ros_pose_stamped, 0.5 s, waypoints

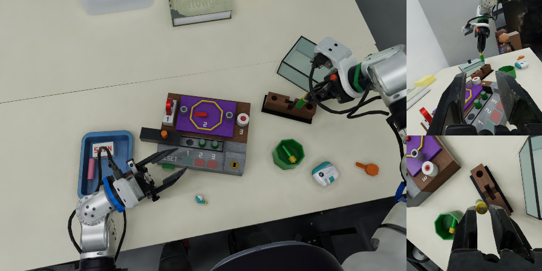R 343 -248 120, 26 40 -88, 51 -83 -22, 13. L 262 51 147, 26 -95 15, -89 -29 -34, 32. Camera 104 41 686, 34 -8 -94, -23 -97 0
right_pose: {position: {x: 0.3433, y: -0.2478, z: 0.1201}, orientation: {x: -0.940, y: -0.239, z: -0.180, w: 0.165}}
right_gripper: {position: 0.0133}
left_pose: {position: {x: 0.2619, y: 0.0510, z: 0.1472}, orientation: {x: 0.440, y: -0.479, z: 0.674, w: 0.351}}
left_gripper: {position: 0.0316}

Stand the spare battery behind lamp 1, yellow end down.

right_pose: {position: {x: 0.3154, y: -0.1319, z: 0.1465}, orientation: {x: -0.804, y: -0.175, z: -0.189, w: 0.536}}
right_gripper: {position: 0.0000}
left_pose: {position: {x: 0.2605, y: 0.0480, z: 0.1481}, orientation: {x: 0.438, y: -0.480, z: 0.672, w: 0.355}}
left_gripper: {position: 0.0324}
